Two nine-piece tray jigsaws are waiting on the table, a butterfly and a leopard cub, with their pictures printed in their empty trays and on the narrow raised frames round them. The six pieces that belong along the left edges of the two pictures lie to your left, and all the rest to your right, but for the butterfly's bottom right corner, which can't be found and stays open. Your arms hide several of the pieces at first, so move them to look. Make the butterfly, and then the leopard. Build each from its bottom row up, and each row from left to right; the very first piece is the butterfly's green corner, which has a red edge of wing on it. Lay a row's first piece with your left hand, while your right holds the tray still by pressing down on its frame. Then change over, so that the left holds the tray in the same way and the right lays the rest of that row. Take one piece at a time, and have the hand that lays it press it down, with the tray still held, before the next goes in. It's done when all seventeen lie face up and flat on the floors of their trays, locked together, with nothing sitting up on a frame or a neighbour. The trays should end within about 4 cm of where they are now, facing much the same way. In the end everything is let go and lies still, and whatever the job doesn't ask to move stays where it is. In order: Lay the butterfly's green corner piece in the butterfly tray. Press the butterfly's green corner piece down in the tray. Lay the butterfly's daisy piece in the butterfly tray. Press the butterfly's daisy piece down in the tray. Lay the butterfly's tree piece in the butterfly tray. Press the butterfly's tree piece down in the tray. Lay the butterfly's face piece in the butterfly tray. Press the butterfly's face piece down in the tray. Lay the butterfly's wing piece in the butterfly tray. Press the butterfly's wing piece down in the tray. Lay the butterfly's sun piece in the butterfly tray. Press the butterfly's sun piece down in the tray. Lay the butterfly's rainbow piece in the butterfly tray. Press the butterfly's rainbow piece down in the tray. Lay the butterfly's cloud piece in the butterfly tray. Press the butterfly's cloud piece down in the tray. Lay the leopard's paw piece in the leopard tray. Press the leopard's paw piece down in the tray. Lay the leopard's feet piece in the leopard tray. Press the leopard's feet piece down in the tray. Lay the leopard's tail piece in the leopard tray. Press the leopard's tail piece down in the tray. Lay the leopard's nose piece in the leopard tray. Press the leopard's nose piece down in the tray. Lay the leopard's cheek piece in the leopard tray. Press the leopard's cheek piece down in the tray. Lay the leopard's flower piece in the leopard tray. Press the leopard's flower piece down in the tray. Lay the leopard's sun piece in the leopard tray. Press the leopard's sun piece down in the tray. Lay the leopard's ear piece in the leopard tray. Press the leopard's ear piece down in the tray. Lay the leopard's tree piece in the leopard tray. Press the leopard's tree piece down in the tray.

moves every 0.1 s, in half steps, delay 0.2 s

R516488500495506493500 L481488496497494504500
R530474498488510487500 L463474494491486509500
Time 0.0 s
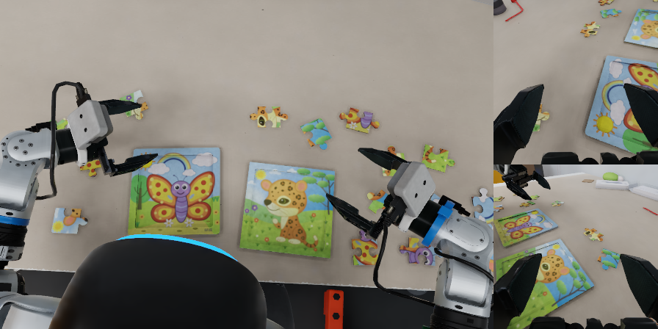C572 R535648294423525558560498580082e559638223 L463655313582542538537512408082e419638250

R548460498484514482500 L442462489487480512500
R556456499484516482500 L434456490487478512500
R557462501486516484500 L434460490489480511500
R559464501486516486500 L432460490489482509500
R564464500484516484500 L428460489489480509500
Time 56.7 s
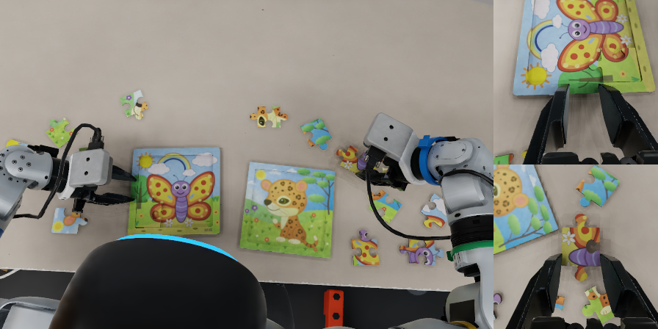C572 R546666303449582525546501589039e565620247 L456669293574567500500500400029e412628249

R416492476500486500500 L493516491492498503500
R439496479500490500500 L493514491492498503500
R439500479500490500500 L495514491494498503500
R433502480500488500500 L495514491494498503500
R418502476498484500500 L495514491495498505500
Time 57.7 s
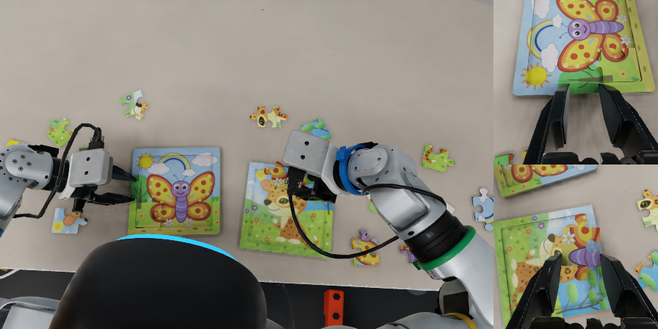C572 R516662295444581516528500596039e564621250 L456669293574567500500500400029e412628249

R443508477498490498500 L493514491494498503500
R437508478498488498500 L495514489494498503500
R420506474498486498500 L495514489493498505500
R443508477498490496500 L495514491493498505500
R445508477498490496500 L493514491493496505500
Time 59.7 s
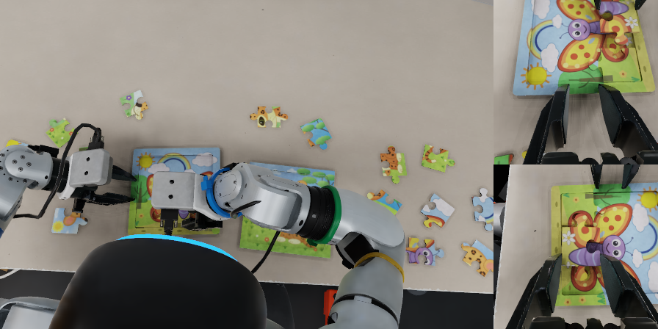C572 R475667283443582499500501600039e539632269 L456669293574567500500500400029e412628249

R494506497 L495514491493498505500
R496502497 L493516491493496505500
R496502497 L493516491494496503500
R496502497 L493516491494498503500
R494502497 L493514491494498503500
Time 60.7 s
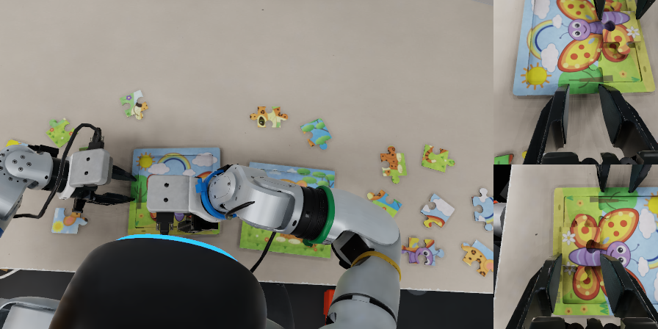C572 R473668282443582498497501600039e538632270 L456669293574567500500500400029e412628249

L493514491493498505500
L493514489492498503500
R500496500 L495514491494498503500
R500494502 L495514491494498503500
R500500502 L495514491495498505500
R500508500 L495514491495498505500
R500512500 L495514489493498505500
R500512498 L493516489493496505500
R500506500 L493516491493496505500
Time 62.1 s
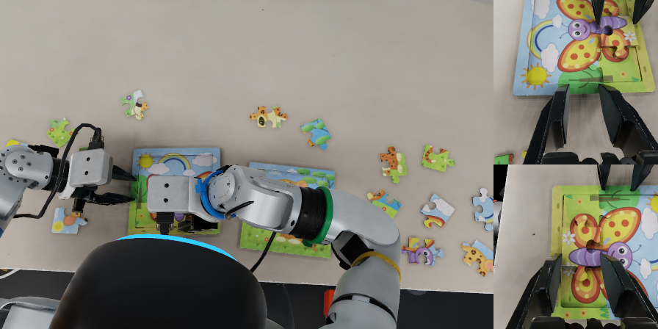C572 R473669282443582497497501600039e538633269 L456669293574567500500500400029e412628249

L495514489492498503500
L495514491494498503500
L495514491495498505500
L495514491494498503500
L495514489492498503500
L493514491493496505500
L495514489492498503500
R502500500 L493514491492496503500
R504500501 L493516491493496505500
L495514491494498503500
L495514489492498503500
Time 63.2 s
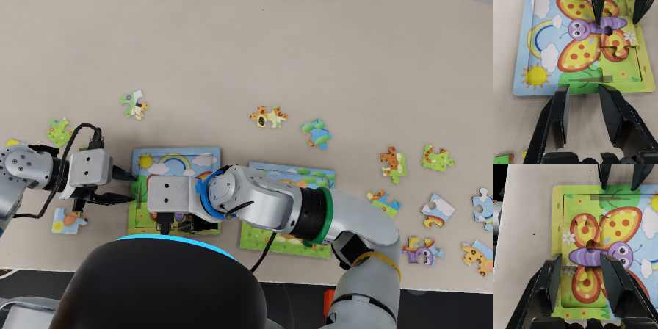C572 R473669282443582497497501600039e538633269 L456669293574567500500500400029e412628249

L493514489492496503500
L495514489492498503500
L495514491494498503500
L493514491495498505500
L495514491495498505500
L495514489493498505500
L493514491493498505500
L493516491493498505500
L493516491492498503500
L493514491494498503500
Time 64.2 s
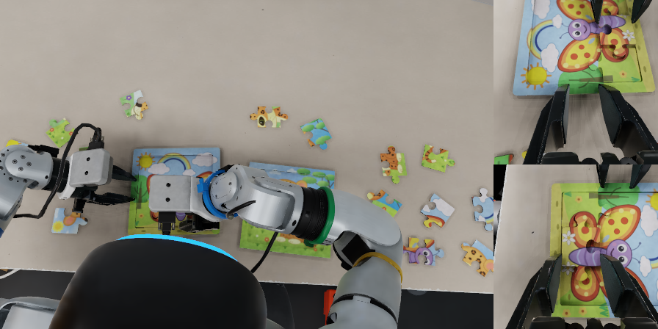C572 R474669282443582498497501600039e538633269 L456669293574567500500500400029e412628249

L495514491494498503500
L495514491495496505500
L495514491495498505500
R498500500 L493514491493496505500
R498500498 L493516491493498505500
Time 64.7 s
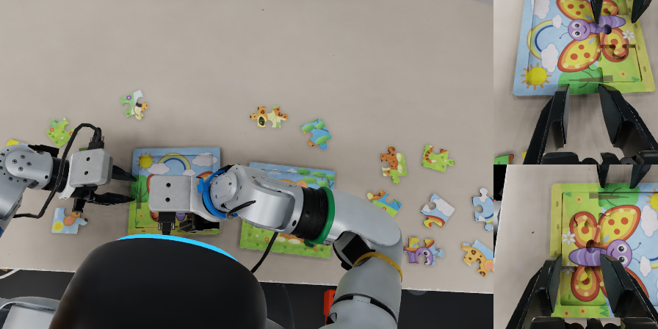C572 R474669282443582498497501600039e538633269 L456669293574567500500500400029e412628249

L493514491493498505500
L493516489493498505500
L493514489494498503500
L493514491494498503500
L493514491494498503500
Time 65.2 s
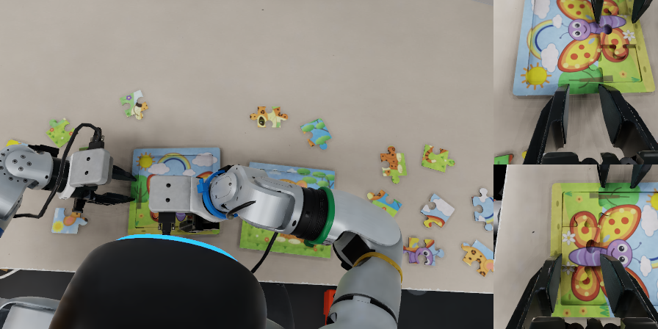C572 R474669282443582498497501600039e538633269 L456669293574567500500500400029e412628249

L495514491493498505500
L495514491493498505500
L495514489493498505500
L493516491493498505500
L493514491493498505500
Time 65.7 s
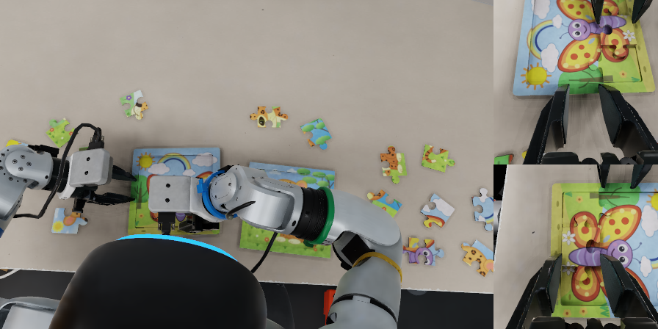C572 R474669282443582498497501600039e538633269 L456669293574567500500500400029e412628249

L493516489493498505500
L493514489494498503500
L493514491494498503500
R498500500500500500514 L493514491494498503500
R500500500500500500510 L495514489493498505500
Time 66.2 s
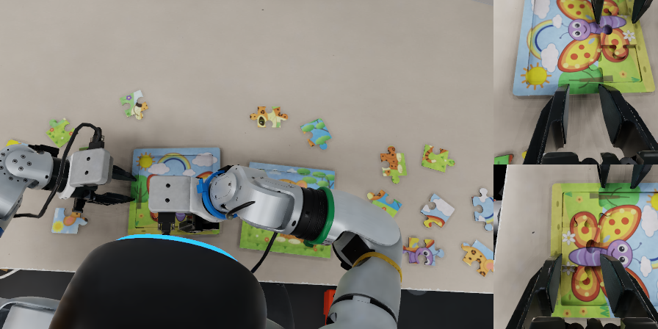C572 R474669282443582498497501600039e538633269 L456669293574567500500500400029e412628249

R500500500500500500506 L495514491493498505500
L495514491493498505500
L493516491493498505500
L493516489494498503500
R500490500 L493514489494498503500
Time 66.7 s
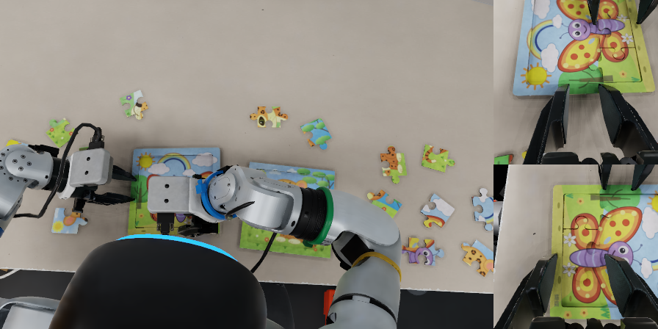C572 R473669282443582497497501600049e538633269 L456669293574567500500500400029e412628249

R500482500 L495514489494498503500
R490484501500500500460 L495514491493498505500
R478492501500500500460 L495514491493498505500
R478502501500500500472 L493514491493496505500
R489510505502502500492 L493516491493496505500
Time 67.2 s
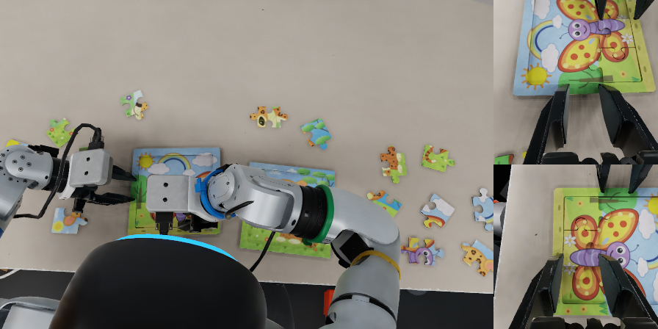C572 R473668282443582497497501600026e537632270 L456669293574567500500500400029e412628249

R497512504 L493516489492498503500
R496514502 L493514491494498503500
R500514502500500498500 L493514489494498503500
R504516500 L495514491495498505500
R504512500 L495514491493498505500
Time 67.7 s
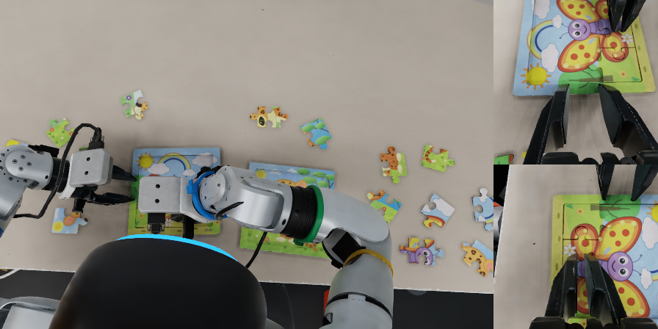C572 R470669282443582498497501600007e535633270 L456669293574567500500500400029e412628249

R506512497498502496500 L493514491493498505500
R512514497495502495500 L493516489493496505500
R514516496495504493500 L493514491493496505500
R516518496495504493500 L493514491495498505500
R514518496495504493500 L493514491492498503500
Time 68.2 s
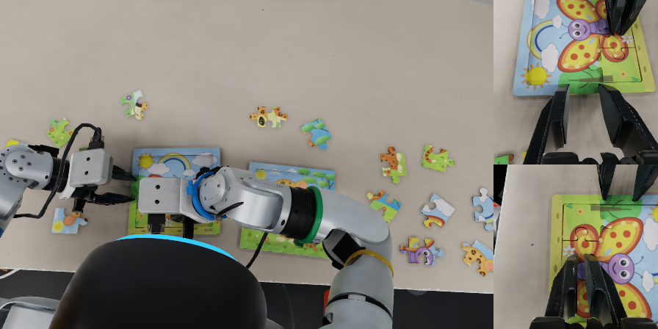C572 R470670282442582498497500600007e535633270 L456669293574567500500500400029e412628249

R514516496495502493500 L493516489492498503500
R514516496495502493500 L493514491494498503500
R513516494495502493500 L495514491494498503500
R512516497495504493500 L495514491493498505500
R514516496495504493500 L495514491493498505500
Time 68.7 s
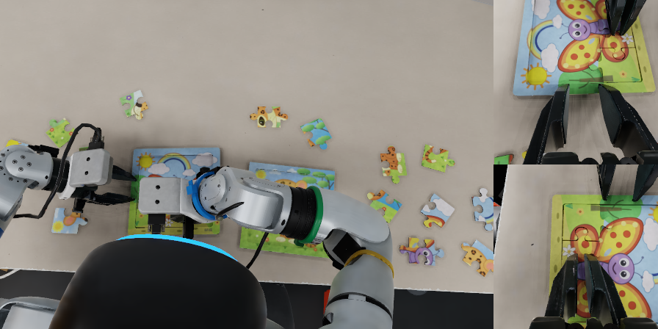C572 R470670282442581498496500600007e535633270 L456669293574567500500500400029e412628249

R514516496495504493500 L495514489493498505500
R514516496495502493500 L493514489494498503500
R514516496495502493500 L493514489494498503500
R514516496495502493500 L493514491494498503500
R514516496495504493500 L493514491493498505500
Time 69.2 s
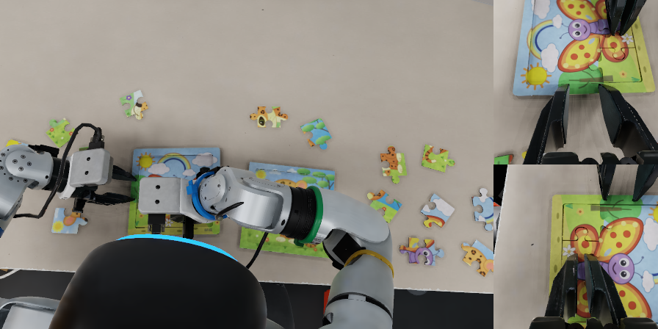C572 R470670282442582498496500600007e535633270 L456669293574567500500500400029e412628249

R514516496497504492500 L495514491493498505500
R514516496495504493500 L495514491493498505500
R494502497498502496500 L493514491493498505500
R475490497500500500500 L493514491493498505500
R482478500500500502500 L493514491494498503500
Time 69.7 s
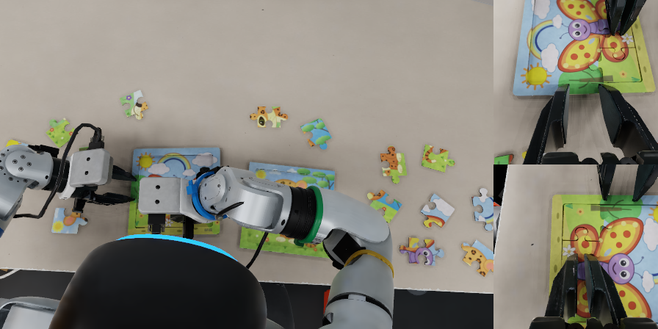C572 R470670282442582498497500600007e535633270 L456669293574567500500500400029e412628249

R494468503499500506500 L493514491494498503500
R525460519499502512500 L500504496496498502500
R546458527500500518500 L504494501498498500500
R548462530500500520500 L507488505500498498500
R546482527501496522524 L505480505500498500500
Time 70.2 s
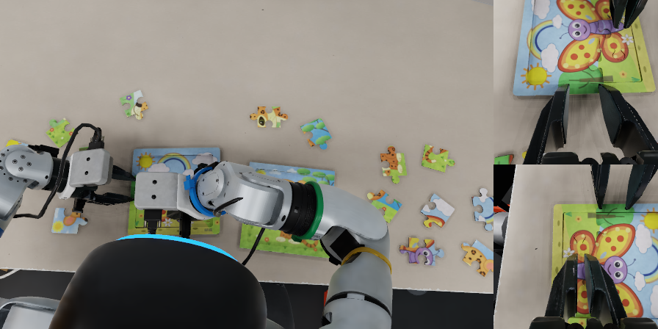C572 R471666284441580498498501600007e536632270 L456669293574567500501500400029e412628249

R550502530501496522524 L502474504
R559514539502500520514 L503468506502498502500
R546518531502498518500 L482462516503494506500
R535520524502498516500 L461458529501490512500
R518512516503498510500 L442468539502490514520
